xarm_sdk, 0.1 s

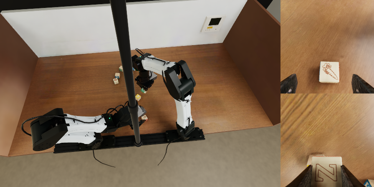R 302 -54 90, -4 -3 -100, -73 -68 5, 30. L 122 -14 67, 36 -68 -64, -88 -47 -1, 67. Camera -196 8 865, 51 -3 -86, -9 -100 -1
right.set_servo_cartesian([301.7, -53.7, 89.6, 176.9, 0.3, -47.2])
right.set_gripper_position(251)
left.set_servo_cartesian([121.6, -13.8, 66.6, -179.4, -50.2, -62.5])
left.set_gripper_position(567)

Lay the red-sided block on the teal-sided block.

right.set_servo_cartesian([285.5, -6.2, 92.3, 179.0, 25.1, -44.7])
right.set_gripper_position(162)
left.set_gripper_position(561)
